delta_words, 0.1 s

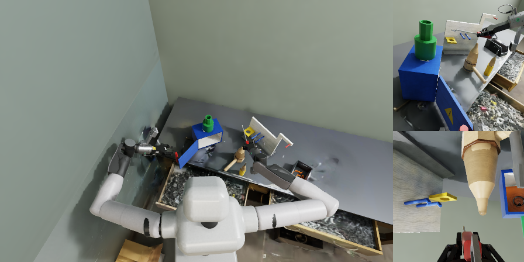R 299 1127 664, -6 58 81, -100 0 -7, 18. L -177 1131 619, 84 50 20, 34 -20 -92, 48. Camera 1340, -2 83 56, 100 2 0

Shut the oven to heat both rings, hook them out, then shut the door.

R right 0 close 18 L left 12 down 8 near 17 tipaway 8 cw 5 tipleft 9 close 1
